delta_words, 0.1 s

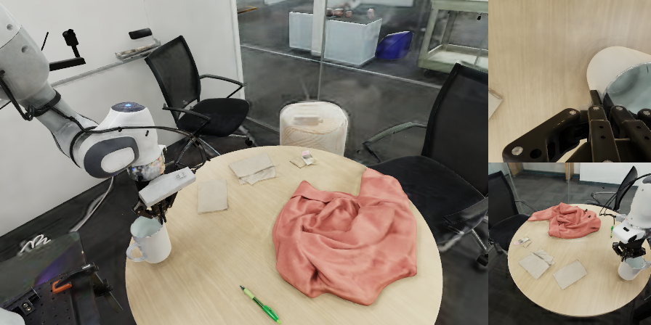R -285 615 580, -3 100 -3, -73 -4 -68, 5. Camera 745, -5 60 80, 100 9 0

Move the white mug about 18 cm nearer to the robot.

R left 31 up 6 near 22 tipaway 0 close 5
